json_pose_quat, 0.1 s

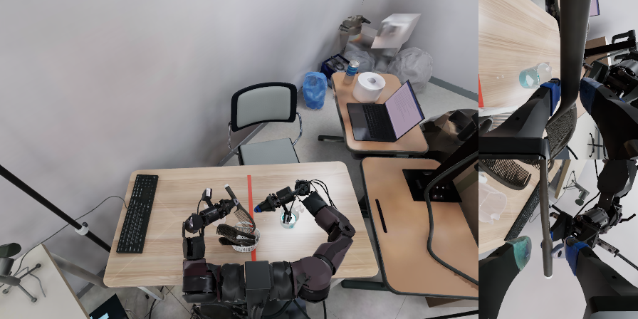R 297 -24 276, -23 89 -39, -56 21 80, 31. L 333 56 274, 55 -78 -29, -14 -43 89, 18. Camera -154 30 1267, 57 1 -82, -3 -100 -3
{"right": {"position": [0.297, -0.024, 0.276], "rotation": [0.071, -0.312, 0.773, 0.547], "gripper": 0.031}, "left": {"position": [0.333, 0.056, 0.274], "rotation": [0.524, 0.798, 0.099, 0.280], "gripper": 0.018}}

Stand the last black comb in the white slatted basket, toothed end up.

{"right": {"gripper": 0.032}, "left": {"position": [0.334, 0.057, 0.276], "rotation": [0.526, 0.798, 0.095, 0.280], "gripper": 0.000}}
